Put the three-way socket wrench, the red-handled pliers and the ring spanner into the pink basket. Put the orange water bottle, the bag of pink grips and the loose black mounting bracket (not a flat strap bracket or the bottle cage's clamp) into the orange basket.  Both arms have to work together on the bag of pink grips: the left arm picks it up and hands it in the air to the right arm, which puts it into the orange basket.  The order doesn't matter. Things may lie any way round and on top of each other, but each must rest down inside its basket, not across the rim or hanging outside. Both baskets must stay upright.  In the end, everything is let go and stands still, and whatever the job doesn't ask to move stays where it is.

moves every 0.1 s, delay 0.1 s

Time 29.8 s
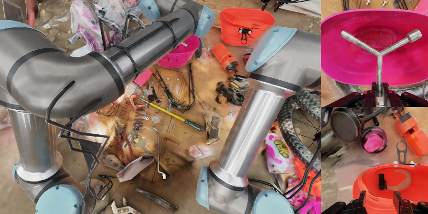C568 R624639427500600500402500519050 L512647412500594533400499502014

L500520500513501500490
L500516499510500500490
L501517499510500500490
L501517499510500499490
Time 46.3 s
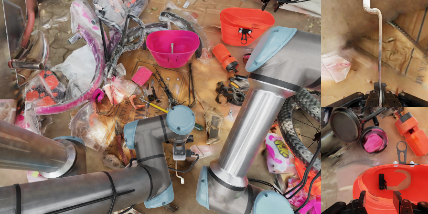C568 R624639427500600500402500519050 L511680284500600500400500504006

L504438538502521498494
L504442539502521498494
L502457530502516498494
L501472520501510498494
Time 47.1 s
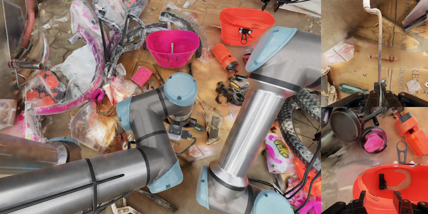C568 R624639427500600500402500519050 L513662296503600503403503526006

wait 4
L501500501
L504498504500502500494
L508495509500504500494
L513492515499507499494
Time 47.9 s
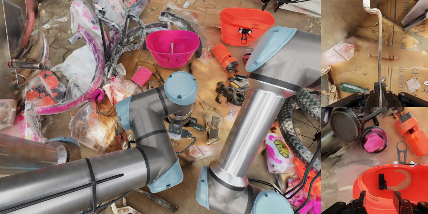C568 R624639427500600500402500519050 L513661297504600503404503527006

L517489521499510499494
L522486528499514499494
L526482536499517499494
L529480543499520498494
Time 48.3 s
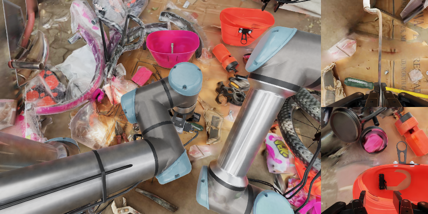C568 R624639427500600500402500519050 L518658302505600502407504536006

L531478551499522498494
L532476558499524497494
L532475564500526497494
L531475570500527496494
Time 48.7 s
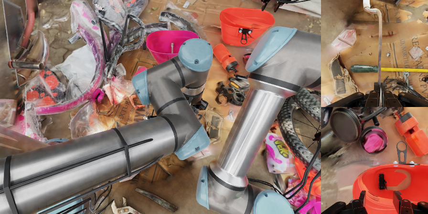C568 R624639427500600500402500519050 L525652315507600500415506552006

L529475576501529496494
L526476581501530495494
L522477586502531495494
L517479589502532495494
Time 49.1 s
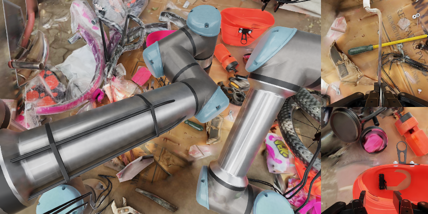C568 R624639427500600500402500519050 L532645333511599499431508571006

L512480591503532495494
L507482592504532495494
L502484592504531494494
L497486591505530494494
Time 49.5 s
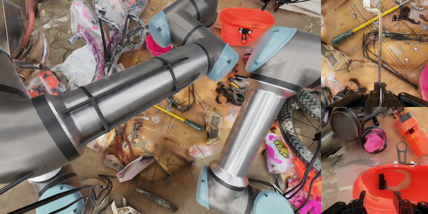C568 R624639427500600500402500519050 L535640355514599498452509588006

L492488589505529495494
L488490585505528495494
L485492580505527495494
L482494574505525496494
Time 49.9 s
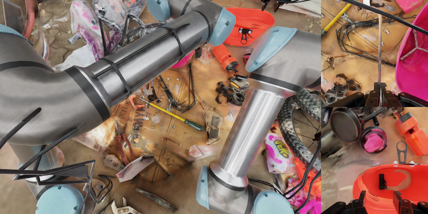C568 R624639427500600500402500519050 L534637376519598498475506597006

L481496568505523496494
L480497561505521496494
L481499553505518497494
L483500544504515497494
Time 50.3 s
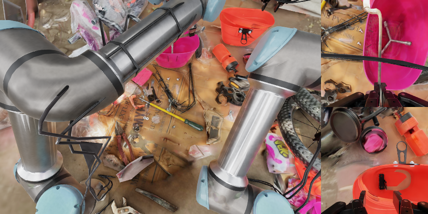C568 R624639427500600500402500519050 L529635393522598499494502600006

L486501535503512498494
L489501525502509498494
L493502516501506499494
L496502509501503500494
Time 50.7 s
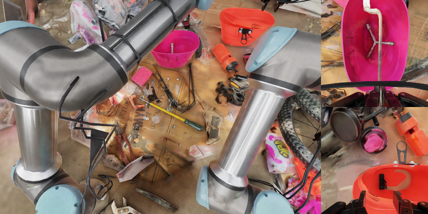C568 R624639427500600500402500519050 L526635401524597499504500600006

L498502504
L500502502
L500502501
L500502500
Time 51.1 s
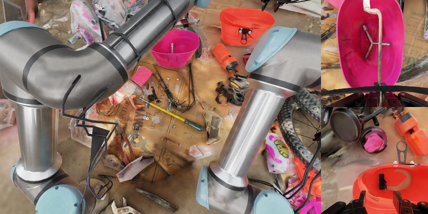C568 R624639427500600500402500519050 L525634402523597500505499600006

L501503500
L501503500
L501503500
L501503500
L501503500
L501502500
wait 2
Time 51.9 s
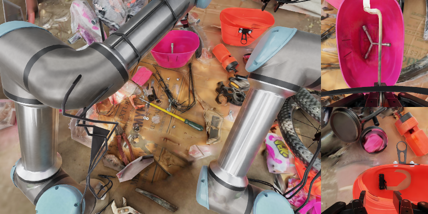C568 R624639427500600500402500519050 L525635402523597500505499600006

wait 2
L500506499500500495494
L500512499500500491494
L500518499499500487494
L499515500500500487494
L500517500500500486494
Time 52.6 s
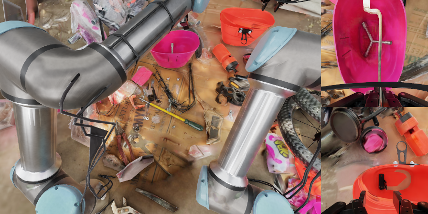C568 R624639427500600500402500519050 L526639402530595499505499600006

L500518500500500486494
L500519500500500485494
L500517499500500486494
L500518499500500486494
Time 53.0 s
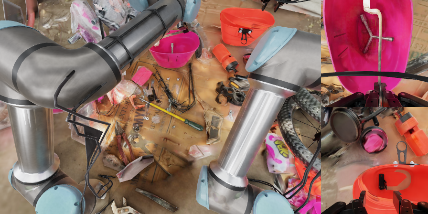C568 R624639427500600500402500519050 L526644402543591499505499600006

L500518499500500486494
L500520499500500485494
L499519500499500486494
L499522500499500488494
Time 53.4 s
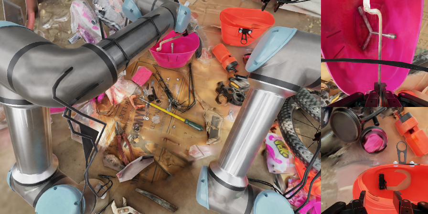C568 R624639427500600500402500519050 L527648402553585499505499600006

L499524500499500490494
L499524499500500492494
L499525499500500493494
L499525499500500494494
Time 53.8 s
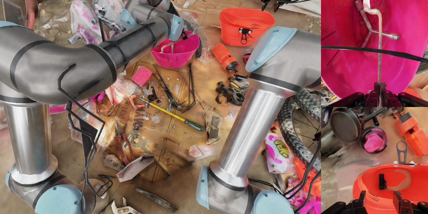C568 R624639427500600500402500519050 L527653402559581499505499600006

L499525499500500494494
L499522500500500495494
L499520500499500497494
L499518500
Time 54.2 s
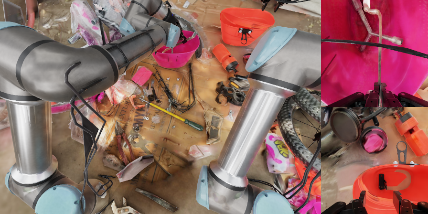C568 R624639427500600500402500519050 L527659402562578499505498600006

L499515499
L499513499
L499510499500500500516
L499508499500500500516
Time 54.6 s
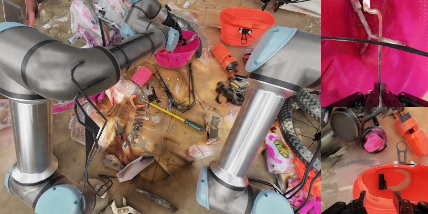C568 R624639427500600500402500519050 L527662402563578498505499600006

L499506500500500500516
L499504500500500500516
L499503500500500500509
L499502500
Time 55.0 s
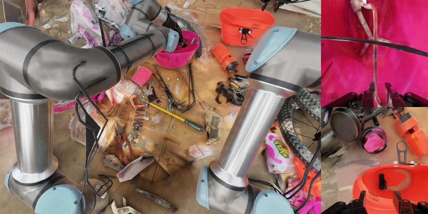C568 R624639427500600500402500519050 L527663402563578498505499600022

L492492500
L485483500
L482465497500501500540
L481447495501502501540
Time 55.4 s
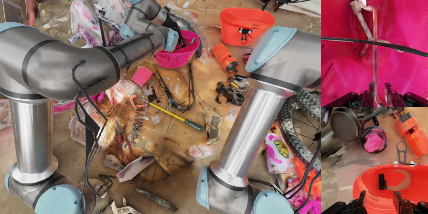C568 R624639427500600500402500519050 L525661402563578498505499600022

L482441487502506503540
L483438481504509505540
L487453483503508504537
L491468487503506503521
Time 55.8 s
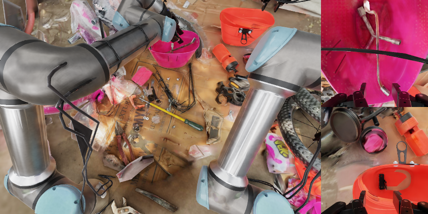C568 R624639427500600500402500519050 L520647398560580496510497599062

L495481492502504502508
L497489496501502501508
L499494498
L499496499
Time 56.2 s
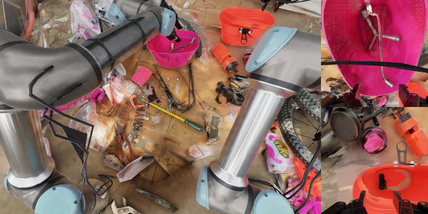C568 R624639427500600500402500519050 L520644397559581495513496599070

L500497499
L500497500
L500497500
L500497500
L499497500
L499498499
L499498499
L499498500
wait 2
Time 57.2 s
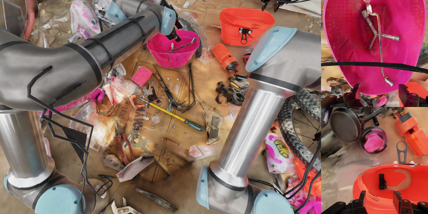C568 R624639427500600500402500519050 L520643397559581495513496599070

hold
L501498495
L503494482501502502500
L507489462501506504500
L510484437502510506500
L510480411503514509500
L506478386505517511500
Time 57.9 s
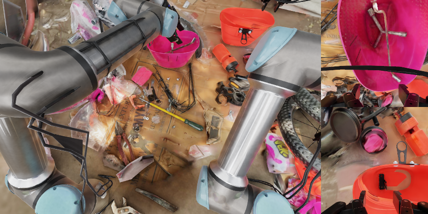C568 R624639427500600500402500519050 L522639384555583493520495598070

L497479364506521514500
L494485389505517511500
L483490378506520512500
L470496368507522513500
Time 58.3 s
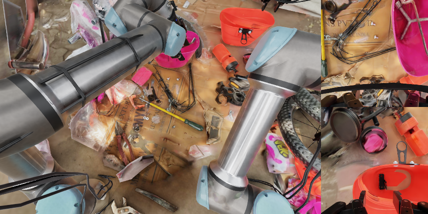C568 R624639427500600500402500519050 L521634354545589489536493593070

L473499393505518511500
L459506381507521513500
L444516374508524514500
L451516400506520511500
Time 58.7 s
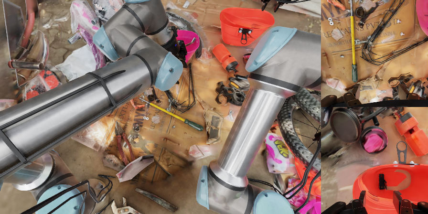C568 R624639427500600500402500519050 L512635325533594488552493585070

L436525393508523512500
L423535395509525513500
L436531418507520511500
L425541418508523512500
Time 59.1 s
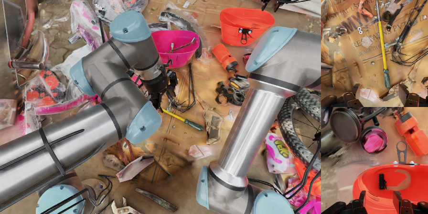C568 R624639427500600500402500519050 L498640303522597489567493574070

L418550424509524512500
L411560428510526512500
L429550446508521510500
L430554455508521509500
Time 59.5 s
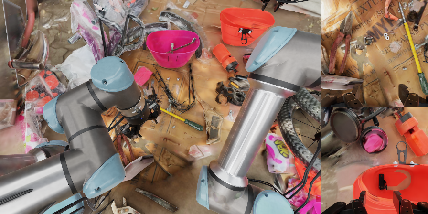C568 R624639427500600500402500519050 L479651285511599493580495559070

L435554465507520509500
L438554471507519508500
L446550478506516507500
L459540485505513506500
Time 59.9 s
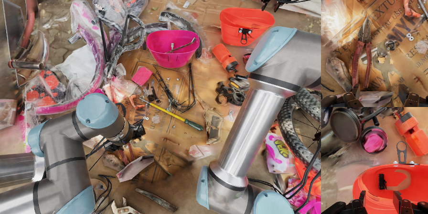C568 R624639427500600500402500519050 L464664277504600497589498546070

L473527491503508504500
L484516495502505503500
L491509497
L495505498
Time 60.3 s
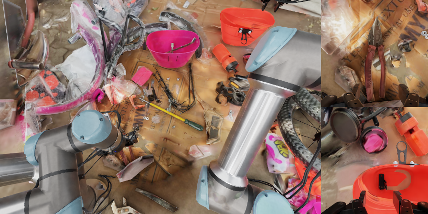C568 R624639427500600500402500519050 L458670275500600500592500540070

L497503499
L498502499
L499502500
hold
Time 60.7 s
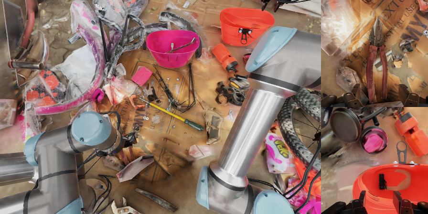C568 R624639427500600500402500519050 L457670275500600500592500539070

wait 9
L500505501
L499511502
L499517503
L498521503
L498523503
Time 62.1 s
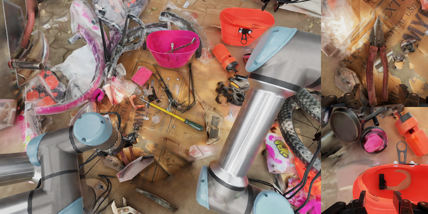C568 R624639427500600500402500519050 L457674275500600500592500539070

L498518503
L499519502
L499519502
L499521502
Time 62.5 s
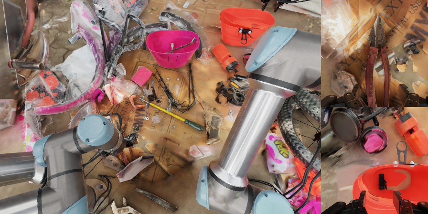C568 R624639427500600500402500519050 L457679276500600500592500539070

L499523502
L499524502
L499519501
L500517501
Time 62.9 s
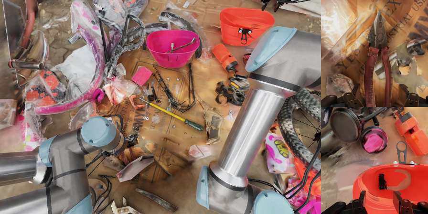C568 R624639427500600500402500519050 L456684276500600500592500539070

L500515501
L500513500
L500511500
L500508500500500500460
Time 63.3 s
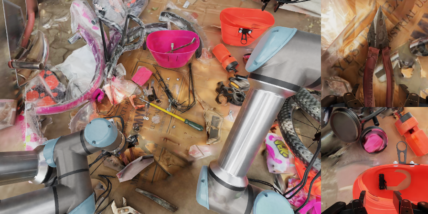C568 R624639427500600500402500519050 L456687276500600500592500539070

L500505500500500500460
L500503500500500500460
hold
L500501500500500500460
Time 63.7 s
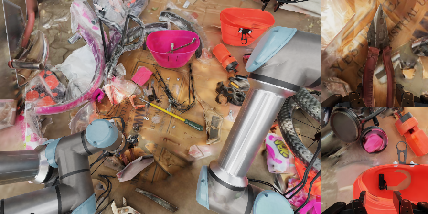C568 R624639427500600500402500519050 L456688276500600500592500539043

L500500500500500499460
L499499499500500500462
L499499499500500500462
L499499499500500500462
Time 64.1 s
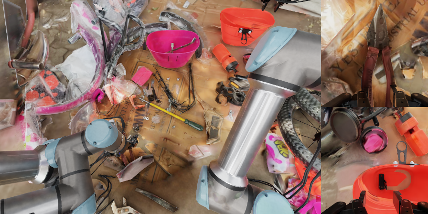C568 R624639427500600500402500519050 L456688276500600500592500539038

L500499500
L497492507
L495485514
L496468522500497499490
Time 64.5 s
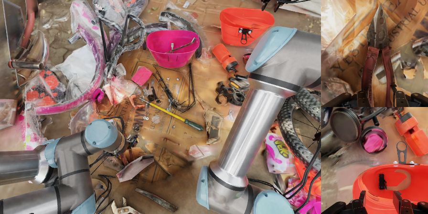C568 R624639427500600500402500519050 L455688277500600500592500539038

L499452529499494498490
L507440535498488497490
L514432539498482496490
L518433540497479496490
